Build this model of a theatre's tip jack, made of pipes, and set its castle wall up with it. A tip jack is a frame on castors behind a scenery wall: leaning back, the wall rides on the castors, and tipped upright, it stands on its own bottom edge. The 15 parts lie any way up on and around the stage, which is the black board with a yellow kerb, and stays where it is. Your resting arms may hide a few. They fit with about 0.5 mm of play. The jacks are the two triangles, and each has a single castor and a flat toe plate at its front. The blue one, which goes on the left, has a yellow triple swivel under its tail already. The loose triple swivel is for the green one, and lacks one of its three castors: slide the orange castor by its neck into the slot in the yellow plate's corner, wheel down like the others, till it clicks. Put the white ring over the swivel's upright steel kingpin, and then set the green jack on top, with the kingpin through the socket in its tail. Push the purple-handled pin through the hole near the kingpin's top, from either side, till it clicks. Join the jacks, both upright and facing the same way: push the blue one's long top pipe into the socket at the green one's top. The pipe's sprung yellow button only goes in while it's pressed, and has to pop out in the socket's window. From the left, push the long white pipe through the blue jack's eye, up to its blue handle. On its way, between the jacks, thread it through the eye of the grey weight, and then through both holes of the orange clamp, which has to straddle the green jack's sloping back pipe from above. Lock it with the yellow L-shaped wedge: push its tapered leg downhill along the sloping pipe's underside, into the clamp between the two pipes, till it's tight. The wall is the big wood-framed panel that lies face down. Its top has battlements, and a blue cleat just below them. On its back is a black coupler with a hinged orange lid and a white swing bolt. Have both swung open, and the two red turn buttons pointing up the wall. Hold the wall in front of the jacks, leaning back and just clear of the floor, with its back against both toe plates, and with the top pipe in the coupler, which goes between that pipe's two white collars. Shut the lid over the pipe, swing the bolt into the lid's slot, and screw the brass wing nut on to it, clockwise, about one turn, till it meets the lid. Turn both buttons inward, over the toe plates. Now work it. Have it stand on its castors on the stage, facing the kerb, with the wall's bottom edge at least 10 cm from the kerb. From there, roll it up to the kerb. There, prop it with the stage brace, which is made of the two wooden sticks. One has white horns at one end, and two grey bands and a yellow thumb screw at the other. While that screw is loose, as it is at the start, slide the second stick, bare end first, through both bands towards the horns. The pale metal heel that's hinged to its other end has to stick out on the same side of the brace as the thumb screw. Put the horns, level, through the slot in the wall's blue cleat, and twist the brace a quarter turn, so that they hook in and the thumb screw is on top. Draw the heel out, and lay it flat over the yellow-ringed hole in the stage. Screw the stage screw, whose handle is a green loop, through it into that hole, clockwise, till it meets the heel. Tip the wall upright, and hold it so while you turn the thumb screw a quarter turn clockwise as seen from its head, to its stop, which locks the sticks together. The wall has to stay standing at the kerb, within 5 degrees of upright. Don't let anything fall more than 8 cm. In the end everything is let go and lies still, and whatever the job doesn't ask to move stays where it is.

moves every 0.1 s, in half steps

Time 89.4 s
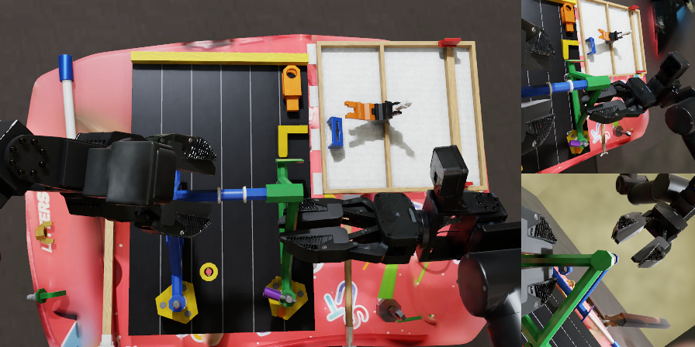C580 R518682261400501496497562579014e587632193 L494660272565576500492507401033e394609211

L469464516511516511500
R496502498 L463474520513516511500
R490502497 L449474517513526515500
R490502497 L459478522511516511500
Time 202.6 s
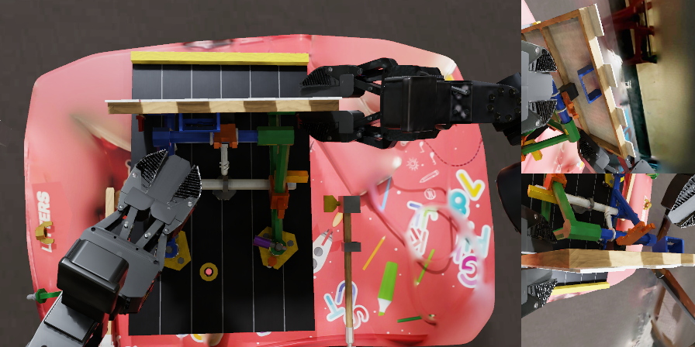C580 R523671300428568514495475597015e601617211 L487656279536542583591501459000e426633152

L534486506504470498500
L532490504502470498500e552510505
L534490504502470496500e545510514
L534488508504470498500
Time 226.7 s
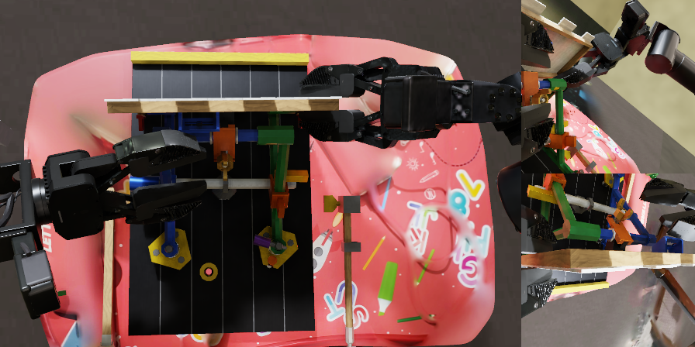C580 R523670300428568514495474597015e601617211 L494659277595517524501579439041e393588226

L500496504
L500496504
L500496504
L500496504
L500496504
L498496504
L498498502
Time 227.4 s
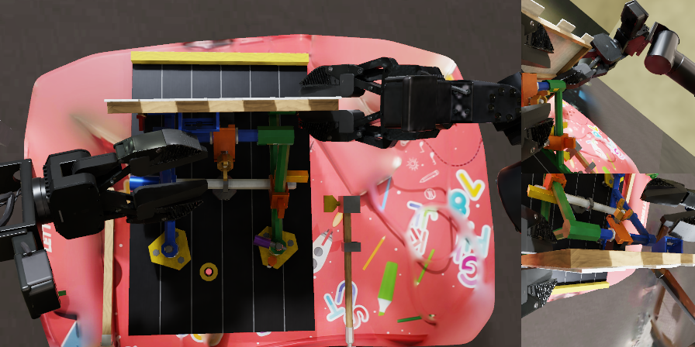C580 R523670300428568514495474597015e601617211 L494659277596517524501579439041e392587226

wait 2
L500500500509496514500
L502502498515494527500
L504496496518494531500
L506494494520494531500
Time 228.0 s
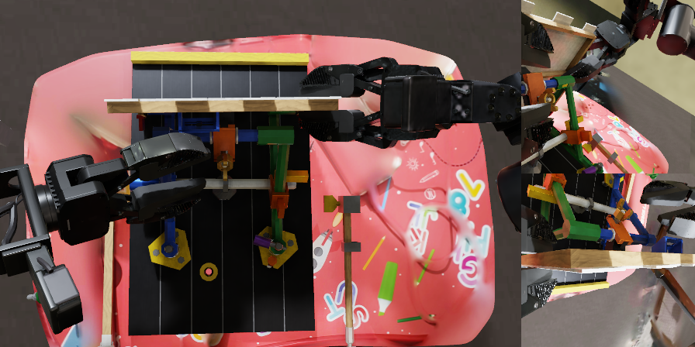C580 R523670300428568514495474597015e601617211 L494660277589532532488585448041e387582222

L506494492520494531500
L505496490518494531500
L507496490517494529500
L508498492517496529500
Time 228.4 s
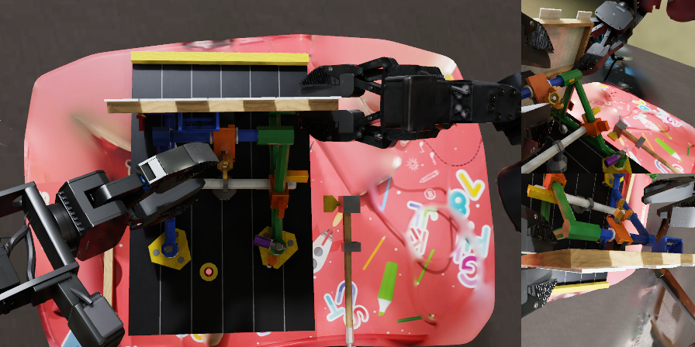C580 R523670300428568514495474597015e601617211 L494660277578547541470586459041e383578220

L508500492518496531500
L510498492518494531500e508510508
L513500487517496529505e517516517
L513502489517496529505
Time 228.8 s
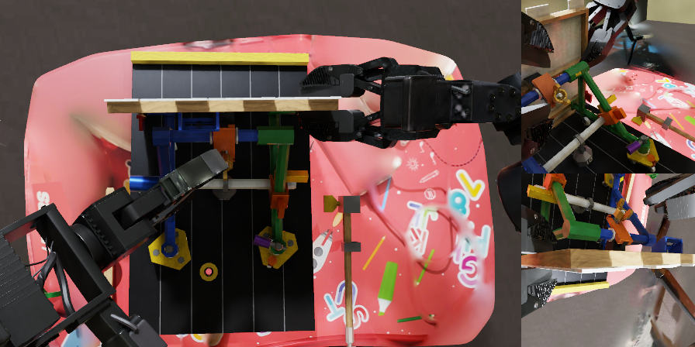C580 R523670300428568514495474597015e601617211 L495660277562558553451581468043e387579223

L513506489513490529505
L513508489509484528500
L515512489505480526500
L516512491505478524500
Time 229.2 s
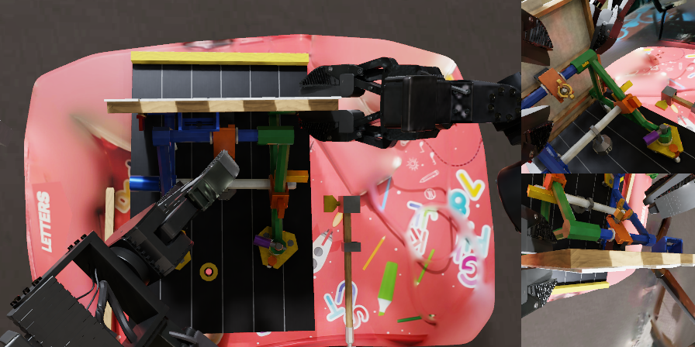C580 R523670300428568514495474597015e601617211 L495662278540565565440572465047e401584235

L518512491507478524500
L516512493507480526500
L516512497507480526500e594576507
L510516500507476526500e583586488
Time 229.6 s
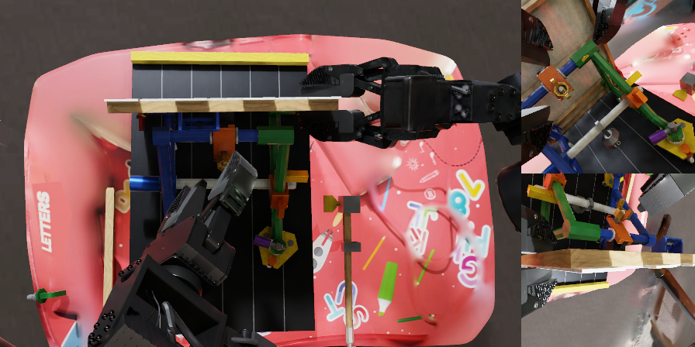C580 R523670300428568514495474597015e601617211 L497663278519567572434562459047e422594242

L506516500509470530500e593582485
L510514501512468531500e549632431
L508510500507446490500e524672377
L490512499503422444500e527672350
